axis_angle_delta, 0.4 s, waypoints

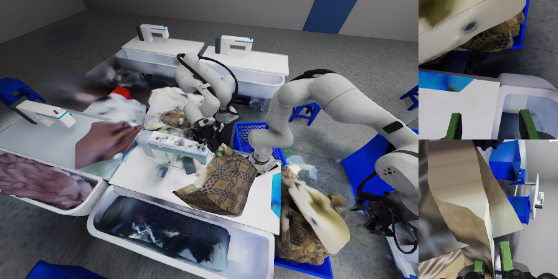R 334 257 352, -16 92 -35, -6 34 94, 17. L -14 769 412, 0 0 -100, 50 87 0, 55. Camera 562 629 1078, -25 -54 -80, -91 42 0

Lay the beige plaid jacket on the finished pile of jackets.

right position: 0.4 -2.5 -2.1; rotation: 0.64 0.39 0.66 5.5; gripper: 0.0
left position: 0.0 0.0 0.0
